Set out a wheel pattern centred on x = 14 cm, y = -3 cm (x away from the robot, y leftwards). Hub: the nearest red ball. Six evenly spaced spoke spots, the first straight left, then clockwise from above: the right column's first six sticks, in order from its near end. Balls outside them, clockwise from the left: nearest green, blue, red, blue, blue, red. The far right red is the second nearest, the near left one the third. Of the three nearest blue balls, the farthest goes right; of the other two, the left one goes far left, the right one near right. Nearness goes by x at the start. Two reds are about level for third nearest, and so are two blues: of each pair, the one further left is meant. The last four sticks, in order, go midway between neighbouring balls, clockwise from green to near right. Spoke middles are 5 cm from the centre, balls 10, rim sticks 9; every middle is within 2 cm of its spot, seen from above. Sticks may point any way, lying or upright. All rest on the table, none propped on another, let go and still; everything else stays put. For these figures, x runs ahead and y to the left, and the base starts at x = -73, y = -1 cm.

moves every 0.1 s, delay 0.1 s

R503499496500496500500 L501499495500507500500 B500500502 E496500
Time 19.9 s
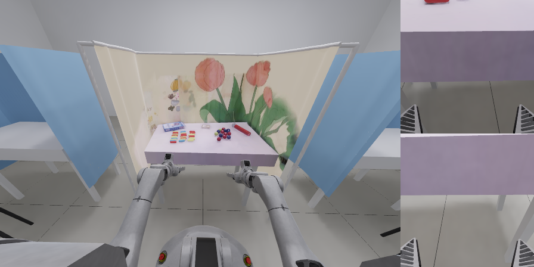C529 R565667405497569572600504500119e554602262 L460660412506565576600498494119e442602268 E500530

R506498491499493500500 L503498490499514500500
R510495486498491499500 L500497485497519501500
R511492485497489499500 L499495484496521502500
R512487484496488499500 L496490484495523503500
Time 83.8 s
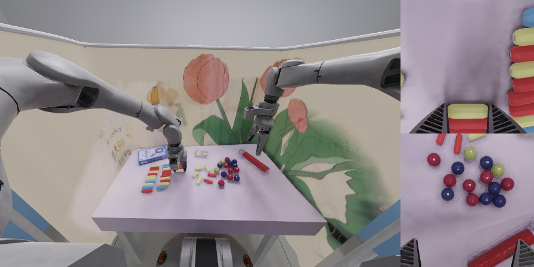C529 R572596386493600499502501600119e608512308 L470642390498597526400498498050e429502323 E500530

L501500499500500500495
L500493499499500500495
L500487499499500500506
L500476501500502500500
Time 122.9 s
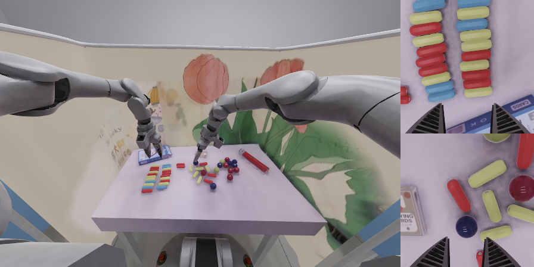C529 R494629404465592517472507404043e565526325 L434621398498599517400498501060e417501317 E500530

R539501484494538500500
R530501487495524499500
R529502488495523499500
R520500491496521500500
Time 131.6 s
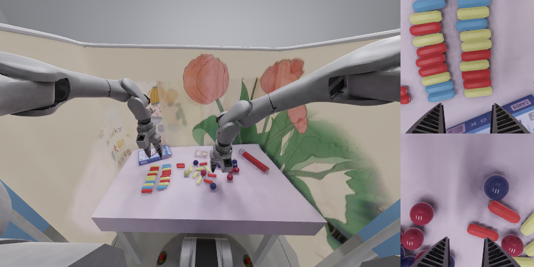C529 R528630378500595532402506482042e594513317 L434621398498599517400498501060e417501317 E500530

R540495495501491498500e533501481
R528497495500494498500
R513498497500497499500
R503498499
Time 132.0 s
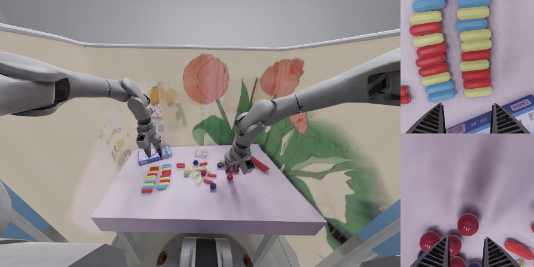C529 R543629376500595533405510470042e606512310 L434621398498599517400498501060e417501317 E500530

hold
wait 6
R500509500500503500500
R500519499500507500500
R499527497499506500500
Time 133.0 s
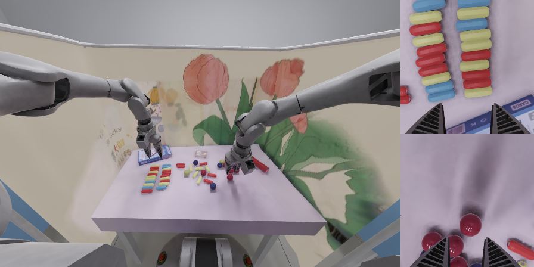C529 R543630377501594533404510472042e606512309 L434621398498599517400498501060e417501317 E500530

R500529497
R501521499
R500514499
R500507500
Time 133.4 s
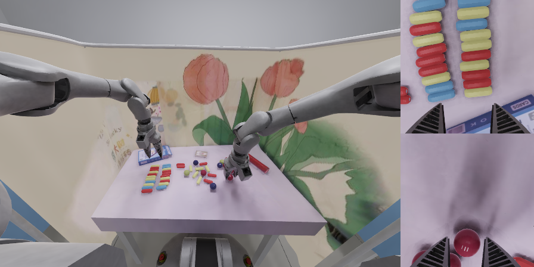C529 R543639376502595532404510476042e604517311 L434621398498599517400498501060e417501317 E500530

R501504500
R500502501
hold
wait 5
R500500500500500500495
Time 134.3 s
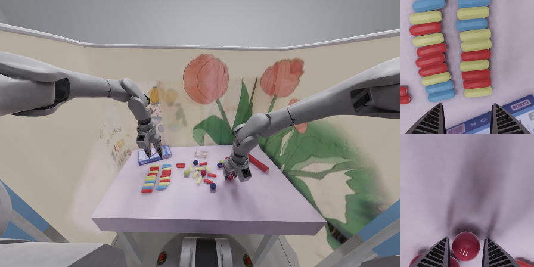C529 R543641376502595532403510476042e604518312 L434621398498599517400498501060e417501317 E500530

R500500500500500500495
R500500500500500500491
R500500500500500500491
R501500500500500500491
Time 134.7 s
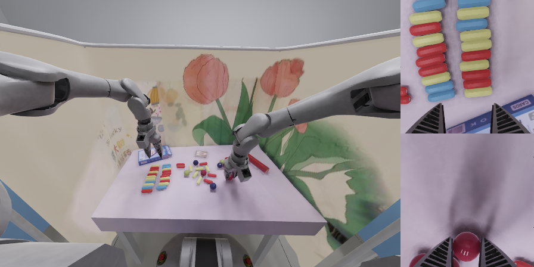C529 R543641376502595532403510476034e604518312 L434621398498599517400498501060e417501317 E500530

R500500500500500500495
R500500500500500500495
R500493500500500500495
R500486500500500500506
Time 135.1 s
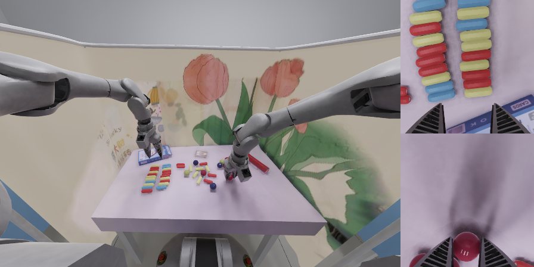C529 R543640376502595532403510476033e604518311 L434621398498599517400498501060e417501317 E500530

R500477499
R499470500
R494473505501493500500
R490480510501487500500
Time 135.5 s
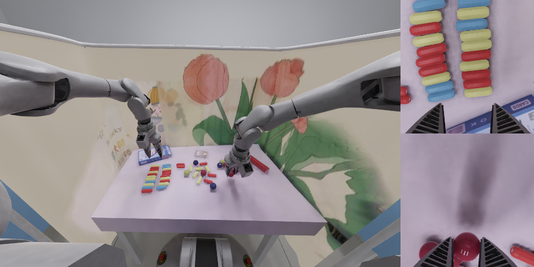C529 R543632376501595532404510474033e605514311 L434621398498599517400498501060e417501317 E500530

R483489518500478500500
R478494524500470500500
R476499526499464499500
R475501525499464499500
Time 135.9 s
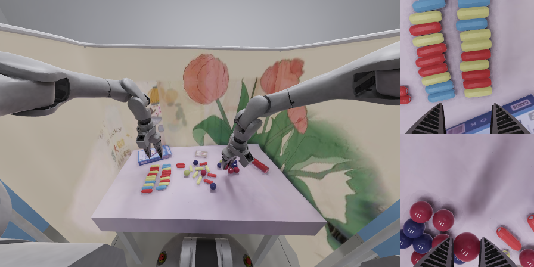C529 R536628385489594532419510442033e600512313 L434621398498599517400498501060e417501317 E500530

R484501515499476499500e484509510
R482501515499477500500e484509509
R487502511499482500500
R480501518500475500500
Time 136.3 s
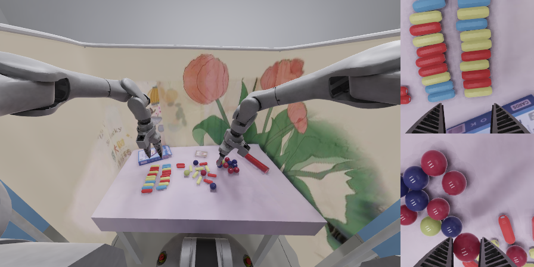C529 R528628393478594525448510415033e593515318 L434621398498599517400498501060e417501317 E500530

R476500523500468500500
R473500525500467500500
R478504517500476500500
R484508511500484500500
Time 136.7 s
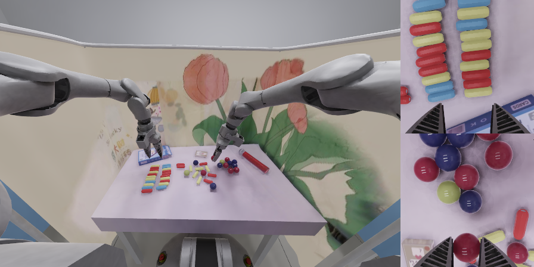C529 R521628403471595514486510402033e583520322 L434621398498599517400498501060e417501317 E500530

R492516505500492500500
R496524501
R499525498
R499522499
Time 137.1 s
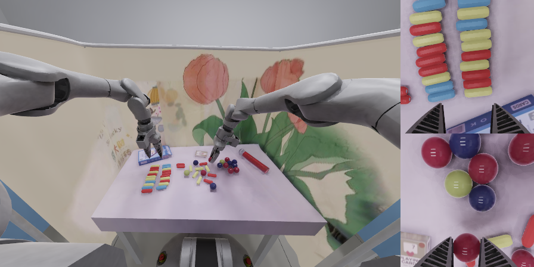C529 R518633405469595511496510401033e577527323 L434621398498599517400498501060e417501317 E500530

R499515500
R499510500
R500505501
R500502501
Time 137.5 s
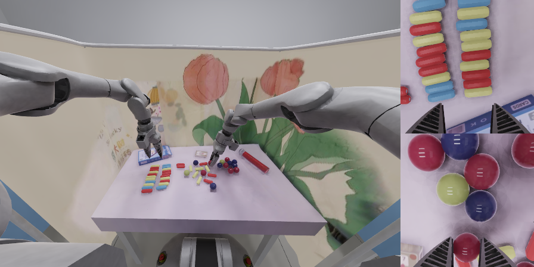C529 R518640404469595511497510401033e576532323 L434621398498599517400498501060e417501317 E500530

hold
hold
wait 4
R500500500500500500514
R500500500500500500510
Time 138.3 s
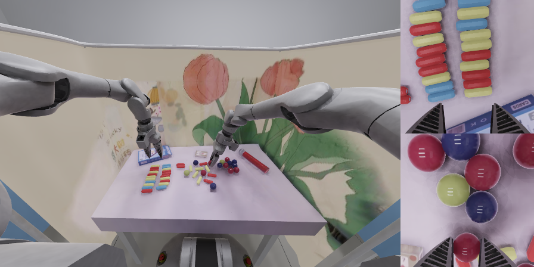C529 R518640404469595511497510401035e576532323 L434621398498599517400498501060e417501317 E500530

hold
hold
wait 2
R500493500
R500487500
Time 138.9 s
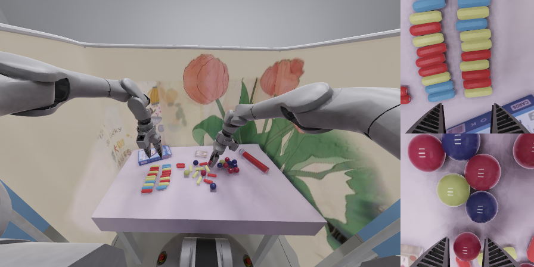C529 R518640404469595511497510401043e576531323 L434621398498599517400498501060e417501317 E500530

R500477500
R501472499
R517475491500501498500
R534481483500501495500
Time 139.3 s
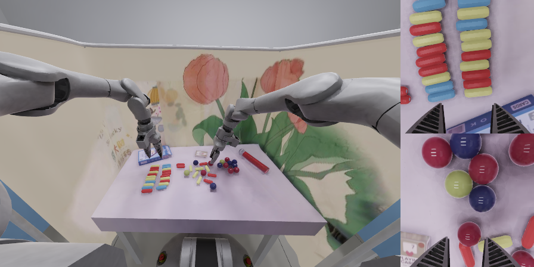C529 R519633404470595511498511401043e579525323 L434621398498599517400498501060e417501317 E500530

R554488475500501491500
R564492470500501489500
R554493474500501491500
R540493481501501494500
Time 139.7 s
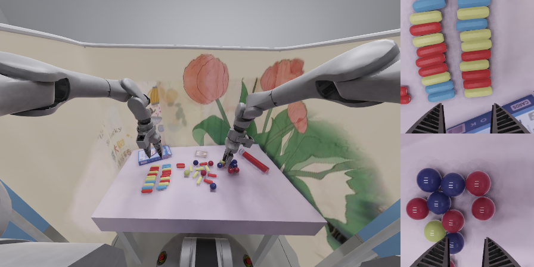C529 R540630392482598510498510401043e590512318 L434621398498599517400498501060e417501317 E500530

R521495491501501497500
R507496498
R501498500
hold
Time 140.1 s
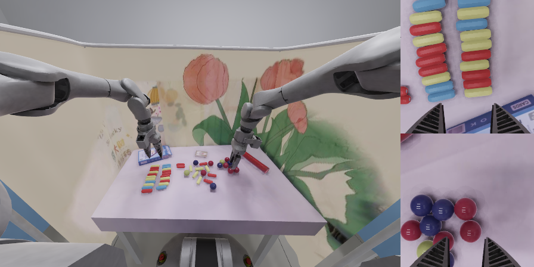C529 R547629388486598511498511401043e595508315 L434621398498599517400498501060e417501317 E500530

hold
hold
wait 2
R499502500500505500500
R498505500500511500500
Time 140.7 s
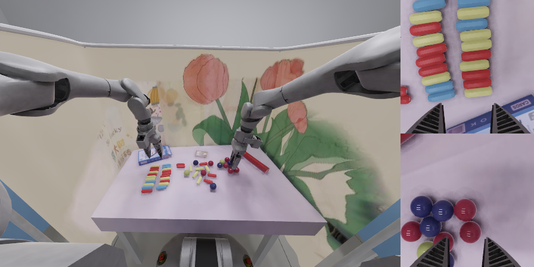C529 R547629389487598511496511401043e595508315 L434621398498599517400498501060e417501317 E500530

R497513498499510500500
R498521496499507500500
R498524498499503500500
R499525498
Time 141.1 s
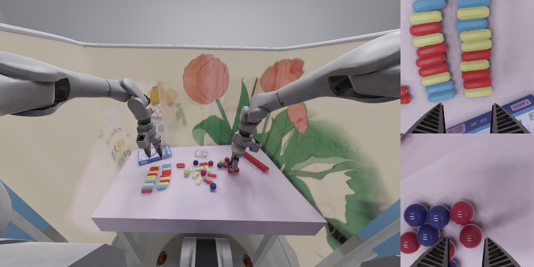C529 R547634389488599513485511402043e594511316 L434621398498599517400498501060e417501317 E500530

R498519499
R498513499
R498506500
R498502500
